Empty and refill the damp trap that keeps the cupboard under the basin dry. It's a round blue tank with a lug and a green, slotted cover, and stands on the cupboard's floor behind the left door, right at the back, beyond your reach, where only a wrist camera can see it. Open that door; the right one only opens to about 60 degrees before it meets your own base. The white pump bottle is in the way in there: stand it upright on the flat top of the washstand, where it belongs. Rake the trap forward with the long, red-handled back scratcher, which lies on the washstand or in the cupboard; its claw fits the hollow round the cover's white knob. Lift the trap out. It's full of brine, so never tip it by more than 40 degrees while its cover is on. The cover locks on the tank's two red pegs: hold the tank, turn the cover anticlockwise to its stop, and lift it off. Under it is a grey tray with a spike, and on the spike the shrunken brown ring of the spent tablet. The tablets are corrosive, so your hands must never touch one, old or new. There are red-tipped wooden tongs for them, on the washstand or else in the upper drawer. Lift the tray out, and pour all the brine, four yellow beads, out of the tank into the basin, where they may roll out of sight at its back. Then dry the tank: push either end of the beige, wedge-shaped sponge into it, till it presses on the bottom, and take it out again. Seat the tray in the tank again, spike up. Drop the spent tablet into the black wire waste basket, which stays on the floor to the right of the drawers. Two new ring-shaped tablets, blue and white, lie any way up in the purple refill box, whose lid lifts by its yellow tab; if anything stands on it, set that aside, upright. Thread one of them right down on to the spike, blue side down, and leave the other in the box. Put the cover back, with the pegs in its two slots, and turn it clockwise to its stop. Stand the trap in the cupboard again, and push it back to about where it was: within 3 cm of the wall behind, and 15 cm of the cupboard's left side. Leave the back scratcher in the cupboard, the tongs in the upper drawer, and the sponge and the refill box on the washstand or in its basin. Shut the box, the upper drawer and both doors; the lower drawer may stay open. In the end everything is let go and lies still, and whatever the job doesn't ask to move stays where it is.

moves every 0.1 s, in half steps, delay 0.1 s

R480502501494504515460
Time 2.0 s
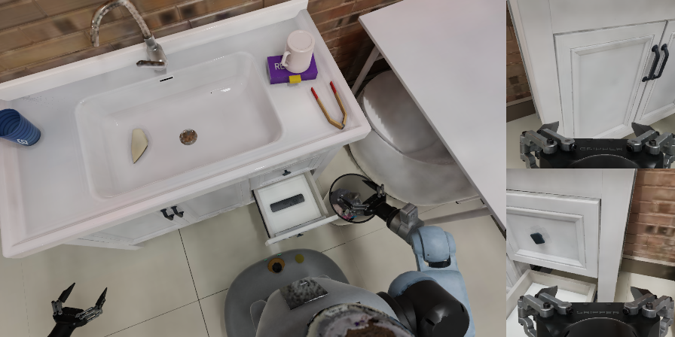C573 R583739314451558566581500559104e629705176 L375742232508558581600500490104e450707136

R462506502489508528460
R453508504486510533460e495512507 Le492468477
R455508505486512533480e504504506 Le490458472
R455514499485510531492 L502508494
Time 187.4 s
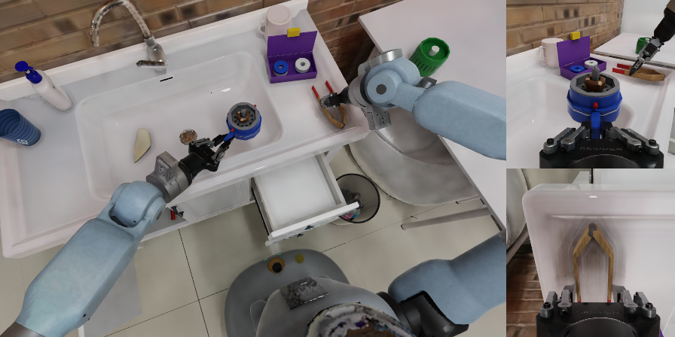C573 R557688364483589541407499463051e629591277 L486678331554544572579501439014e412611202

R487474495e488480482
R495492496e487484490
R503500499
hold
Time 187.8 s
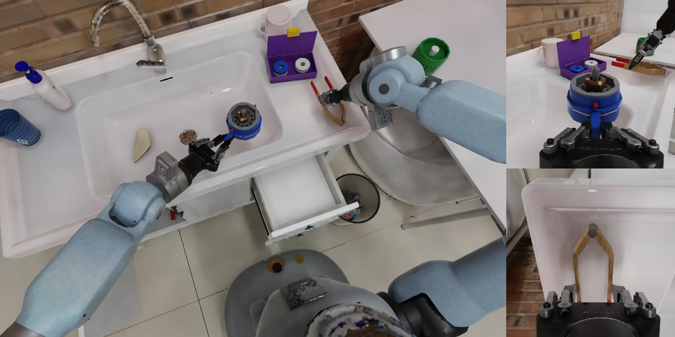C573 R556683364481588544407499462051e628588273 L486678331554544572579501439014e412611202

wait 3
R489492495495516502500
R480484492490532503500
R477476497493536501500
R479476498492536503500
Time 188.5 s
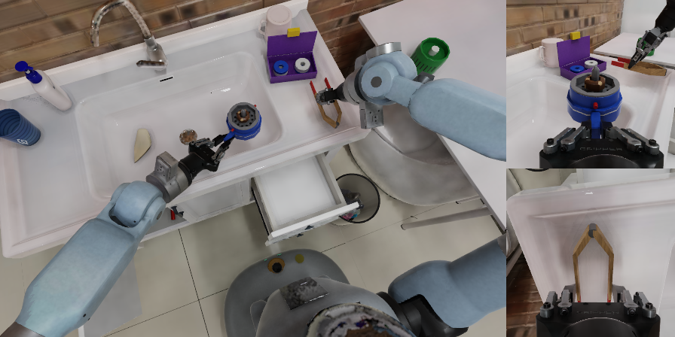C573 R552681362486590541403495477051e620584273 L486678331554544572579501439014e412611202

R479476498492536503500
R481476499492538503500
R477476497491536505500e461490506
R474474496491534507500e470496509
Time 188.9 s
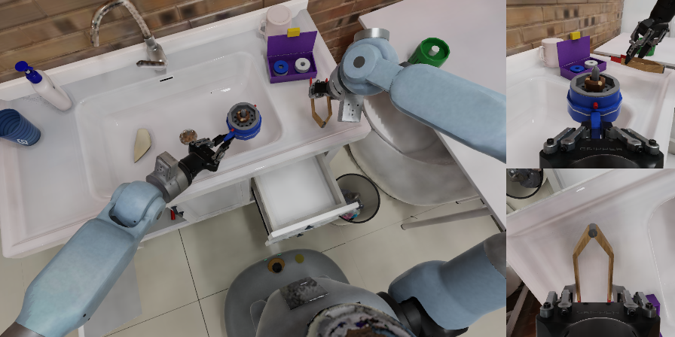C573 R547677359494593537400491505051e608578271 L486678331554544572579501439014e412611202

R466472493488534513500
R466468493488534513500
R466466493488532514500
R463466491489530517500
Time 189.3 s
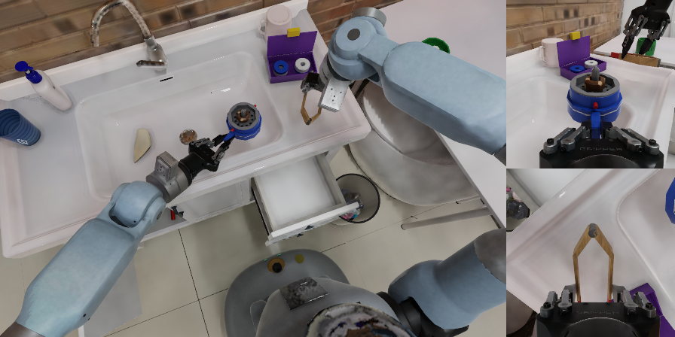C573 R540671357494595530406485530051e602577273 L486678331554544572579501439014e412611202

R461464490487530521500
R460464488486528523500e509510515
R458464487486526523500e515510515
R455464484486524524500
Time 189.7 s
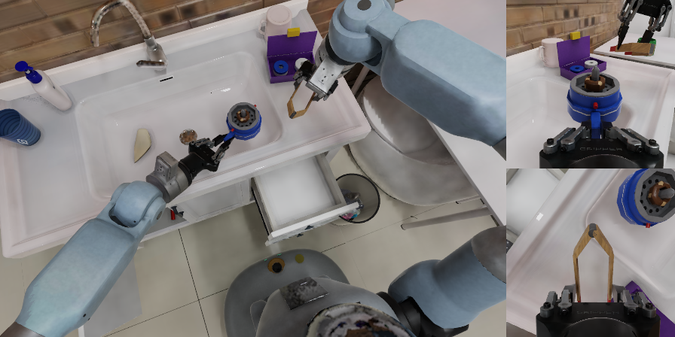C573 R532664354486596522418476552051e602578274 L486678331554544572579501439014e412611202

R455464484486524524500
R459464483486526524500
R459464483485526526500
R457462483485524526500
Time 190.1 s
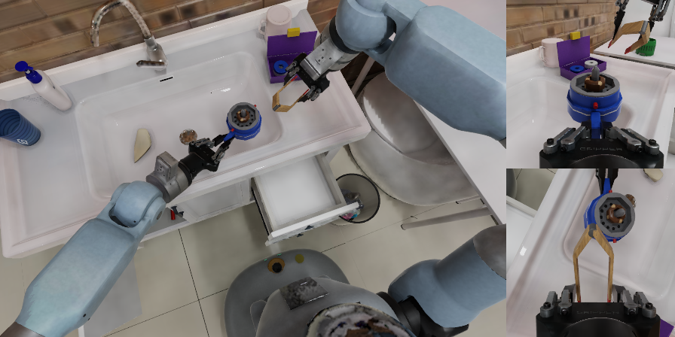C573 R522656350472595515434469569051e604579275 L486678331554544572579501439014e412611202

R457462483488524525500
R457462483488524525500
R456464480486524524500
R458466481486524524500
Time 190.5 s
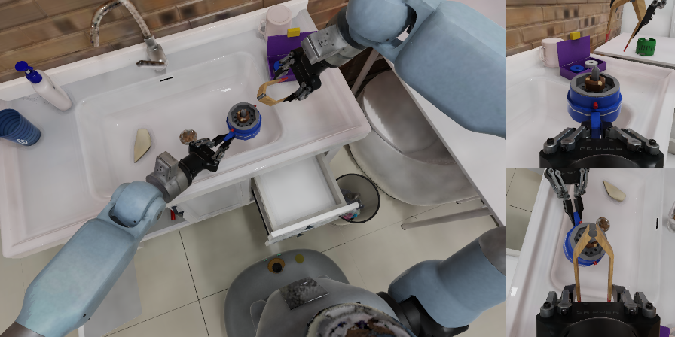C573 R513648347457589513455466583051e608580275 L486678331554544572579501439014e412611202

R459466479485524526500
R459468479485524526500
R463474480486524524500
R465478479488524525500
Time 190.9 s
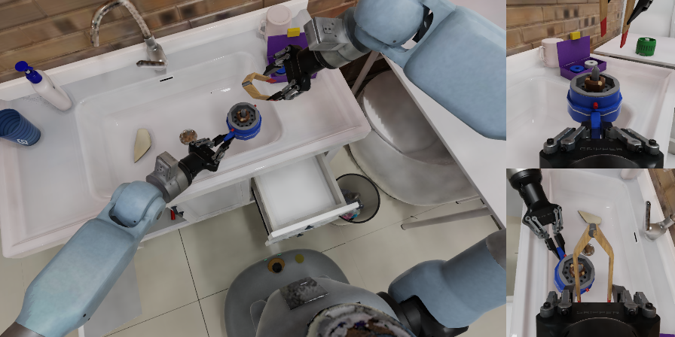C573 R505641344442581513478469593051e613581274 L486678331554544572579501439014e412611202

R471484482488524525500e542516498
R472490480488522525500
R474498483488522525500
R479502483488522525500
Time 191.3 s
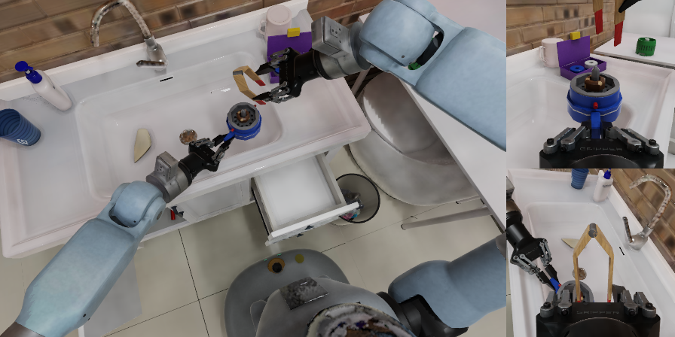C573 R499637343430569518501476597051e621584273 L486678331554544572579501439014e412611202

R483508484488524525500e530508484
R485512485489524526500e526506483
R494514489495512513500
R496514490494510510500
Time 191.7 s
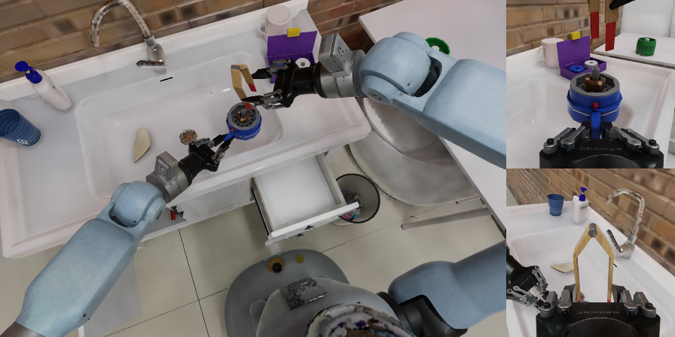C573 R495637341423558526521485596051e627586271 L486678331554544572579501439014e412611202

R491506496493516517500
R491512490493514517500
R491512490494514515500
R490510492493516517500
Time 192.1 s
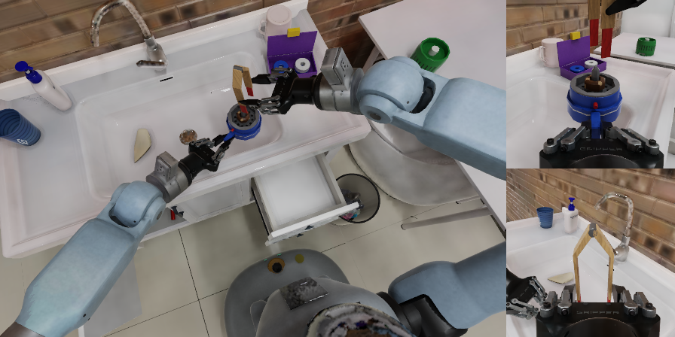C573 R494638341420550533533492594051e631588271 L486678331554544572579501439014e412611202

R489510489493514517500
R494508489496506509500
R497506492
hold
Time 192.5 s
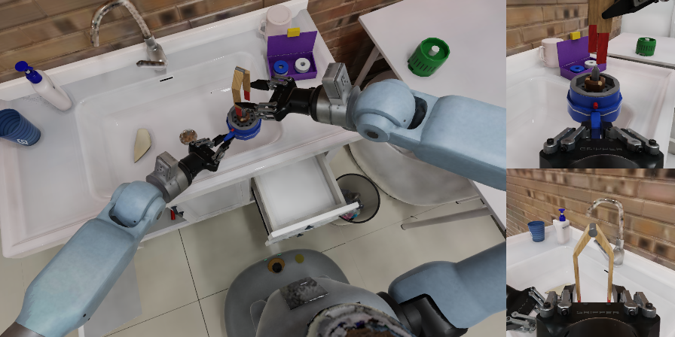C573 R493639341418544538541498591051e633590271 L486678331554544572579501439014e412611202

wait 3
R499520497
R500538500
R503548499
R502544501
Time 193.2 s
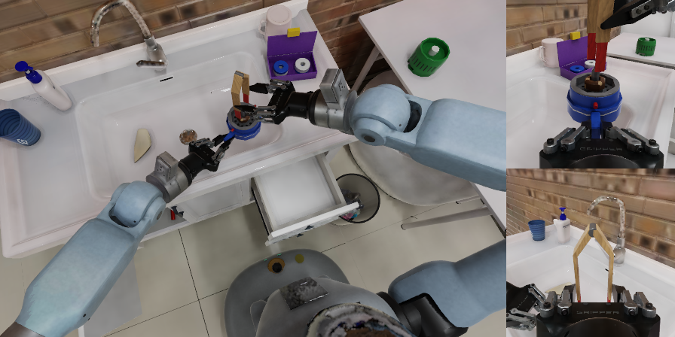C573 R493643340418543538541498591051e633591273 L486678331554544572579501439014e412611202

R501542498
R503544499
R503528499498500499460
R502512501498500499460
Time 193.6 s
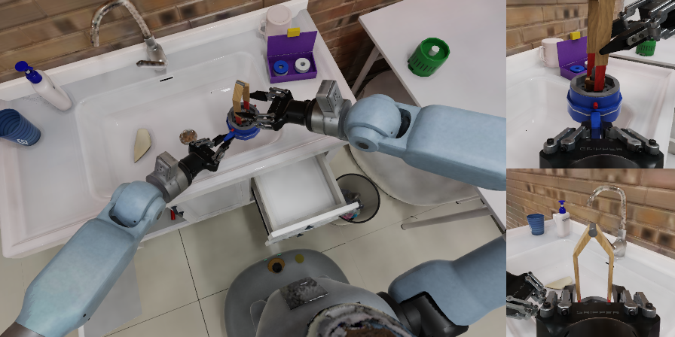C573 R493650340418543538541498591049e632592275 L486678331554544572579501439014e412611202

R502502501500500500460
R502502501500500500460
R500502500500500500460
hold
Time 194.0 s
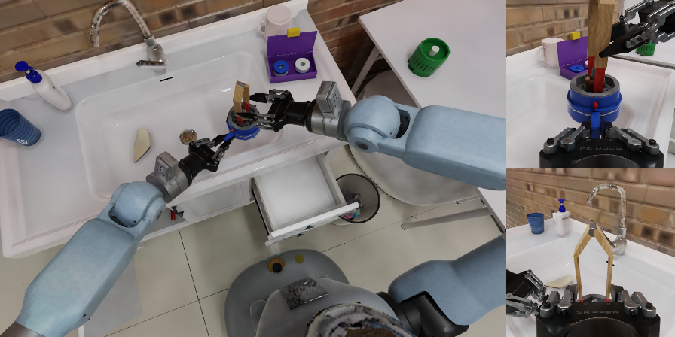C573 R493651340418543538541498591046e632592275 L486678331554544572579501439014e412611202

hold
R502486501
R502468501
R499454502
R497450501e509502493
R497452501e509502493
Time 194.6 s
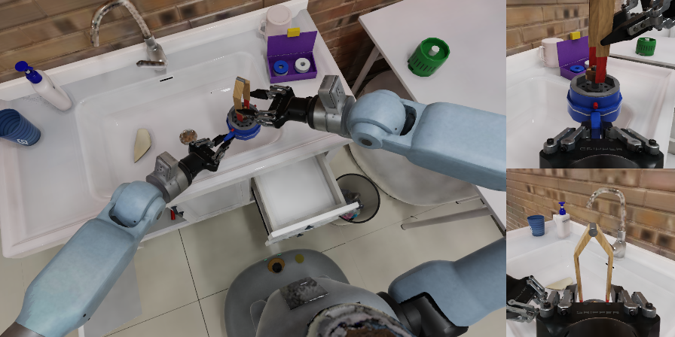C573 R493646340418544537541499591046e633592274 L486678331554544571579501439014e412611202

R499450502
R499468502
R499486502
hold
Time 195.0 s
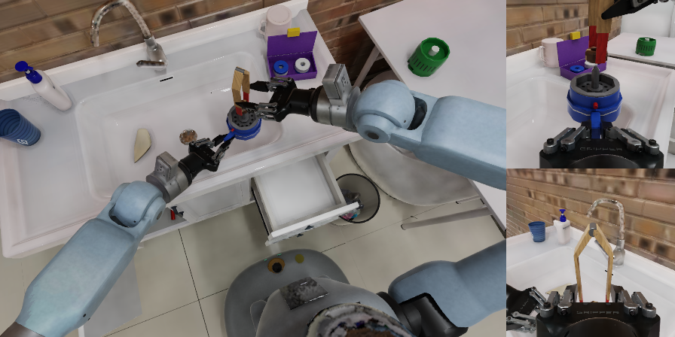C573 R493639340418544538541498591046e634592272 L486678331554544571579501439014e412611202

hold
R528498490499498497490
R554498479498494495490
R568496476498494495490
R549498481
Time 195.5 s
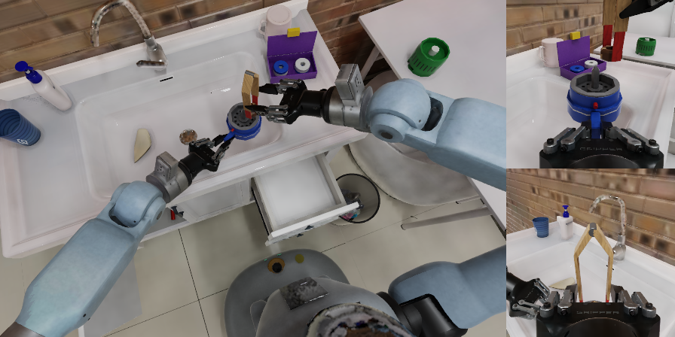C573 R500639338418546535539498592046e640595269 L486678331554544571579501439014e412611202

R547498480499494497490
R558502474498492495490
R568496476498494495490
R547496480499494497490
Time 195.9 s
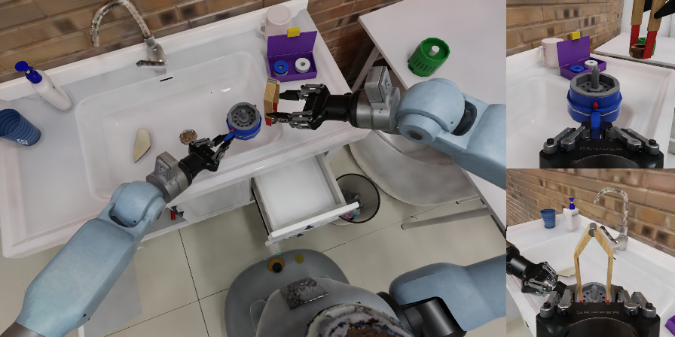C573 R512639333419549531534498594046e650602263 L486678331554544571579501439014e412611202

R546496482499494497490e523510460
R559500477498494495490e526508448
R570498477500494494490
R548498483
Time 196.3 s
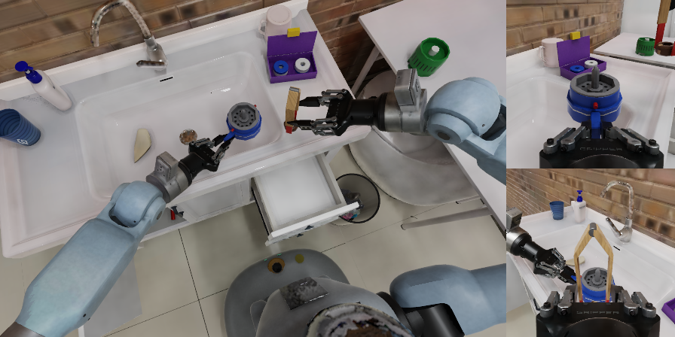C573 R523639328419552526529498596046e656606256 L486678331554544571579501439014e412611202

R548500483498496499490e516506457
R559506477498494495490e515502443
R570506481499496493490
R548500487
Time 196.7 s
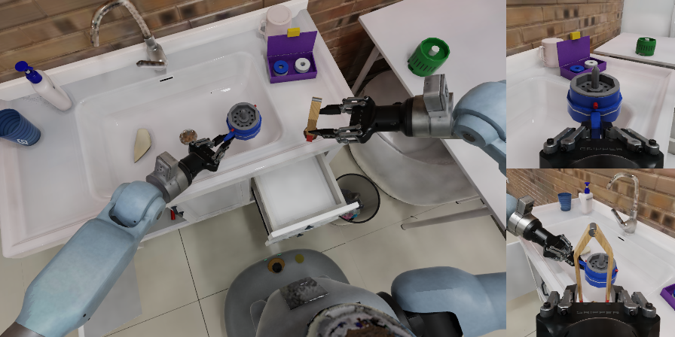C573 R534640324420555522525498597046e660609247 L486678331554544571579501439014e412611202

R547510491e505496450
R557526487499500497490e499484435
R569536485498500495490
R545522490
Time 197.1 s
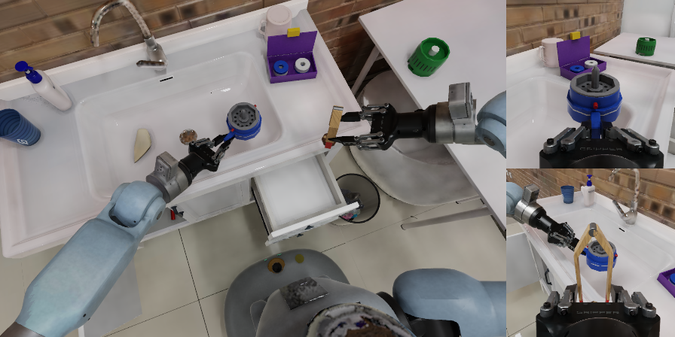C573 R545643321420557521524498597046e662610237 L486678331554544572579501439014e412611202

R539528494499502497490e486476455
R546544493e481468447
R554556494498506495490
R536540495497504497490
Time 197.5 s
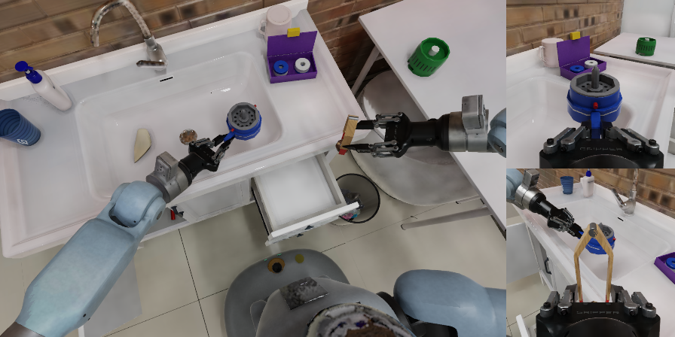C573 R554650320422559521525498597046e661608229 L486678331554544572579501439014e412611202

R533538494498504499490
R540550497498504499490
R545560495497506497490
R532540496
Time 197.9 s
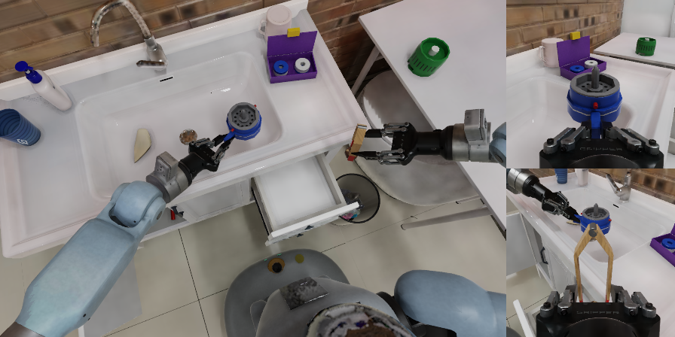C573 R562660319424560523528498596046e661609223 L486678331554544572579501439014e412611202

R532540496498504499490
R540550497499504497490
R547558496499506497490
R532540496
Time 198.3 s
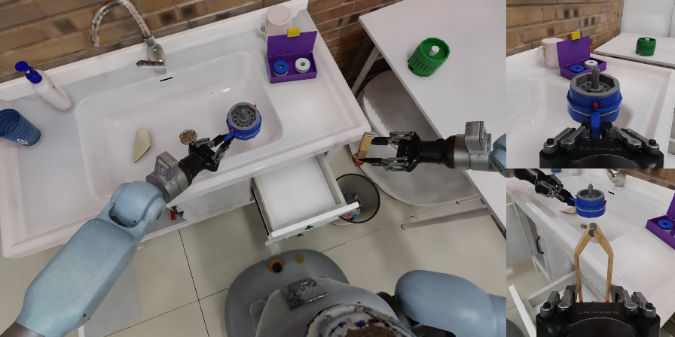C573 R570669319425561525531498595046e661609220 L486678331554544572579501439014e412611202

R532542496498504499490
R540550497499504497490
R546558497497506497490
R533540498
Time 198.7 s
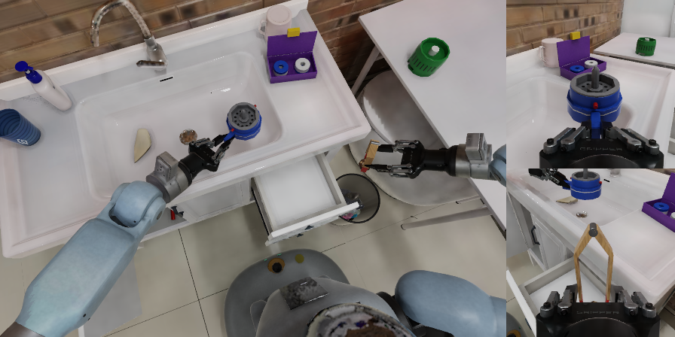C573 R577679318427563527533498594046e660609217 L486678331554544572579501439014e412611202

R535540499498506499490
R543548500499506497490
R550558499499508497490
R536540502
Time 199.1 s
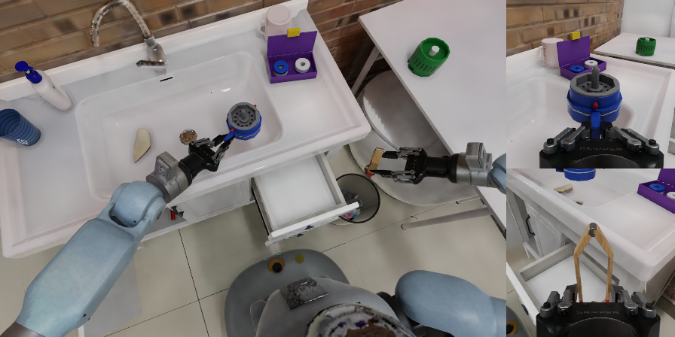C573 R585688318429564529536498593046e660609217 L486678331554544572579501439014e412611202

R532544500498506499490
R536554502499506497490
R539566499497508497490
R528546501497506497490
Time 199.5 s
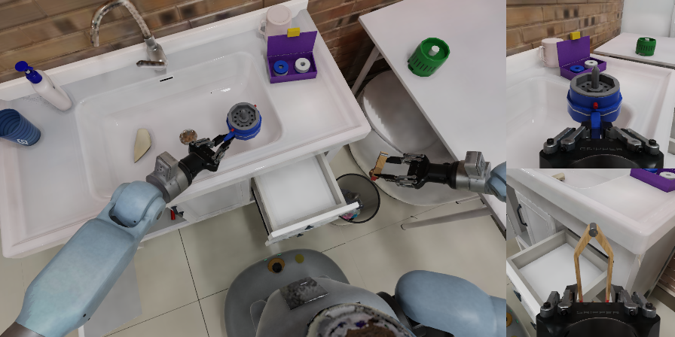C573 R592698318431565532540498592046e660609218 L486678331554544572579501439014e412611202

R523548501496506498490
R526560504499508497490
R528574501497510497490
R520550499496506498490
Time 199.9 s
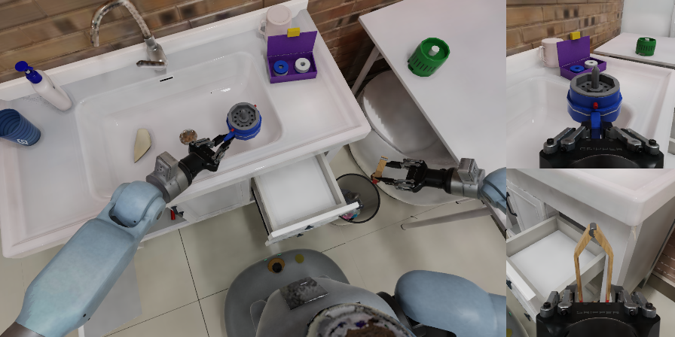C573 R597709319434566534544498590046e662611222 L486678331554544572579501439014e412611202

R515552500496506498490
R517564507499508497490
R514574502497510497490
R513552501497508497490
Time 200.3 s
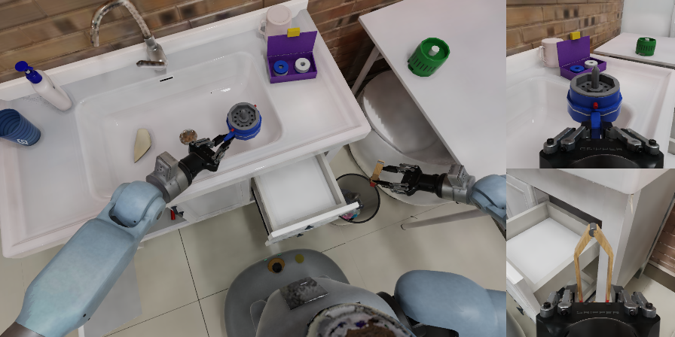C573 R599721320437568537549498587046e664613227 L486678331554544572579501439014e412611202

R511552500496506498490
R515564506499508497490
R516576504497510497490e508520549
R513552501496508498490e505512536
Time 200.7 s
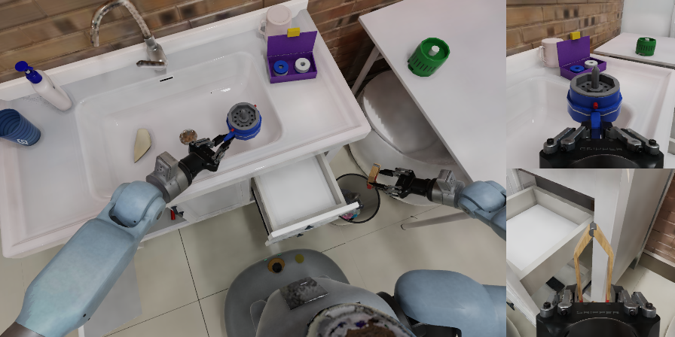C573 R601733321440569540554498584046e666617234 L486678331554544572579501439014e412611202

R513554499496508498490
R515566506497510497490
R514576502497508497490
R513552501499506497490
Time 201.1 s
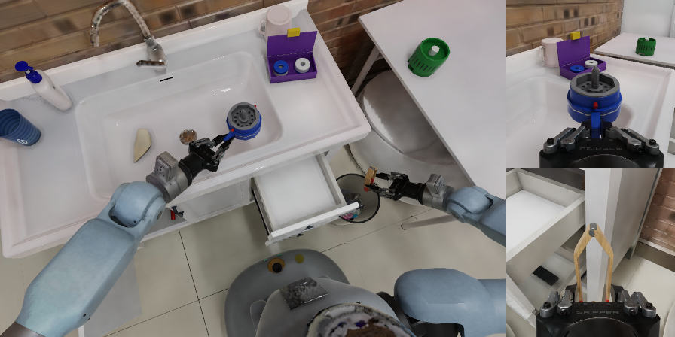C573 R603745322443571542559499581046e667622241 L486678331554544572579501439014e412611202

R514554502497508497490
R515564506497508497490
R514576502497508497490
R514554502497508497490
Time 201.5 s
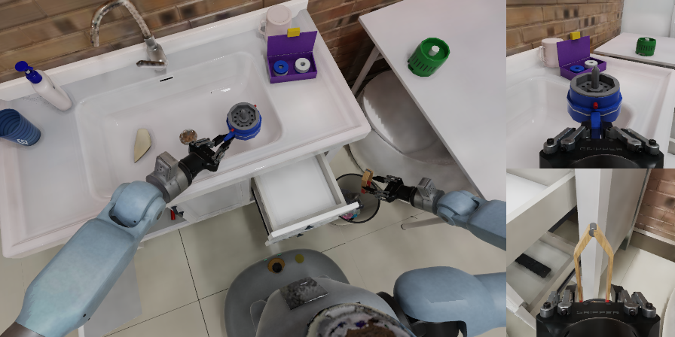C573 R605757323447572545563499577046e669629248 L486678331554544572579501439014e412611202

R515554500497508497490
R517564507499508497490
R517576500497510497490
R516554502497508497490
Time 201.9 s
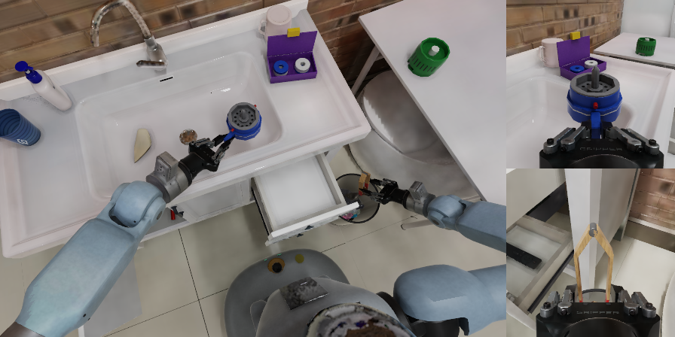C573 R607769324451574547568498573046e669637254 L486678331554544572579501439014e412611202

R513552501497506497490
R515564506499508497490
R511562500498506499490
R512548498
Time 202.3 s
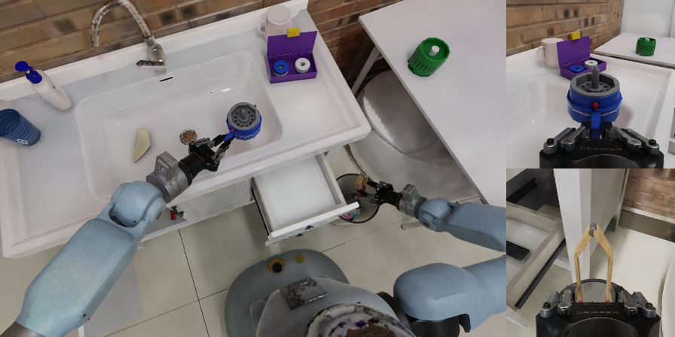C573 R609781325454575548571499570046e669645260 L486678331554544572579501439014e412611202

R508524501499502497514
R505510498499500497510
R503502499500500500508
hold
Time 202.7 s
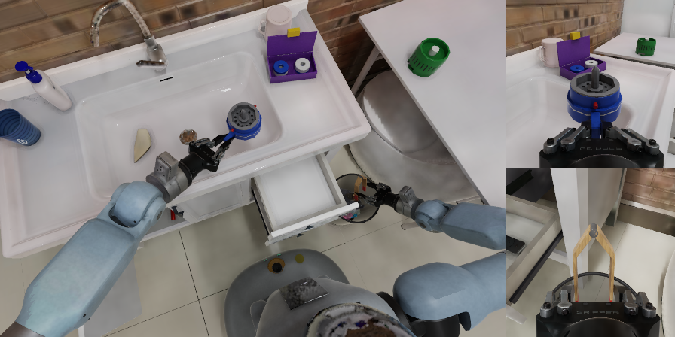C573 R610785325455575548572498569056e668648262 L486678331554544572579501439014e412611202

hold
R503502499
R503502499
hold
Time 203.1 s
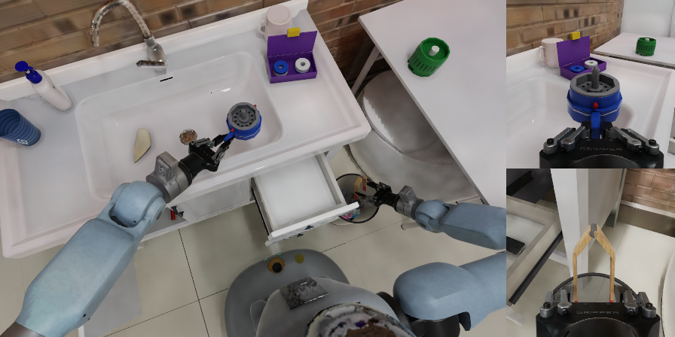C573 R610785326455575548572498569057e668648262 L486678331554544572579501439014e412611202

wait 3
R501476498
R501452498
R497434503
R490434504
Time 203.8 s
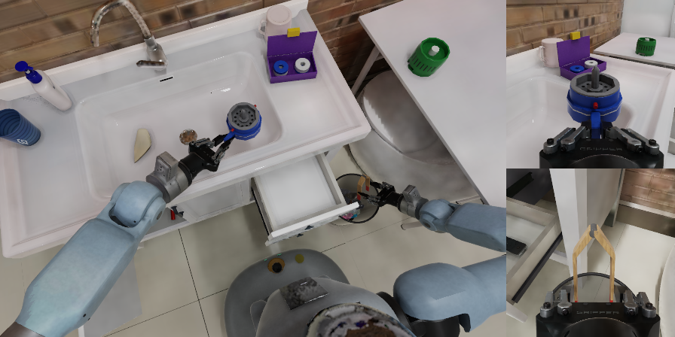C573 R611780325456576548572498569057e669644259 L486678331554544572579501439014e412611202

R490458503e496466494
R492484503e495484507
R496500498
R497498501
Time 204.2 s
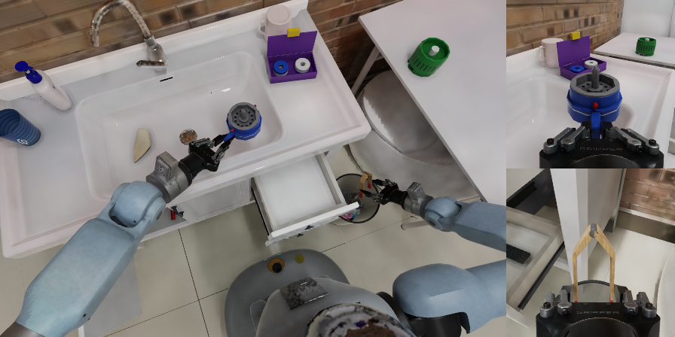C573 R611773325455575548572498569057e669638257 L486678331554544572579501439014e412611202

R497498503
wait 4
R491450494500498500500
R486404488502494501500
R479378487503492503500
